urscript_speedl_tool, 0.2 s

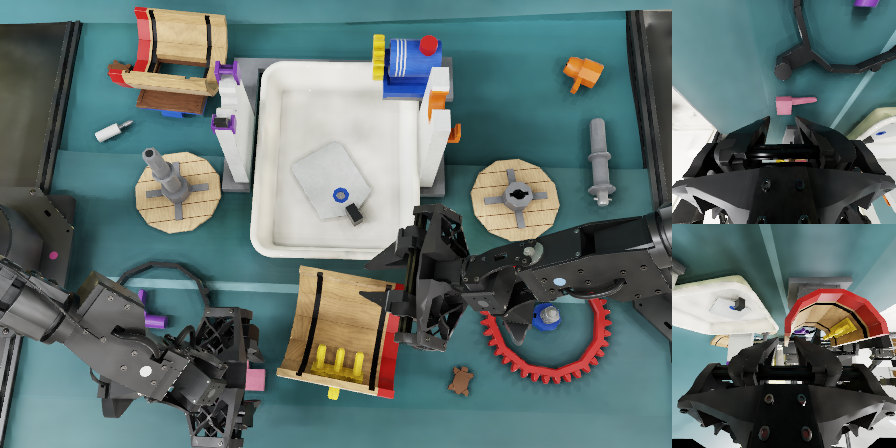R 37 671 143, -68 72 12, -19 -1 -98, 27. L -112 751 35, 27 96 -1, 4 0 100, 43. Camera 785, -1 95 30, 100 1 0

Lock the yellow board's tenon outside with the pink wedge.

speedl(in_tool([0.000, -0.001, 0.022, 0.00, 0.00, 0.00]), a=5) # right
rq_move(158) # right
speedl(in_tool([0.001, -0.003, 0.020, 0.00, 0.00, 0.00]), a=5) # left
rq_move(91) # left
